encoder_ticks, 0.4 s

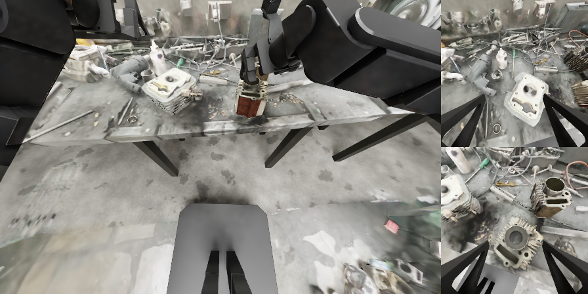R joints -80 33 78 -120 -69 -59 69, 579 -73 135, 59 28 -76, 43 -91 0, 93. L joints 61 -48 -41 120 47 46 -89, 592 260 209, 76 -7 -65, -9 -100 1, 99. Torso joints 100. Base. Camera 215 24 333, 50 1 -87, 2 -100 1
1143,2426,2934,680,1265,1376,2831,93,2742,1500,1584,3413,2578,2569,1030,99,100,0,0,2048

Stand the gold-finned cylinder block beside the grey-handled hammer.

1160,2426,2941,699,1272,1392,2803,94,2742,1500,1584,3413,2578,2569,1030,99,100,0,0,2048
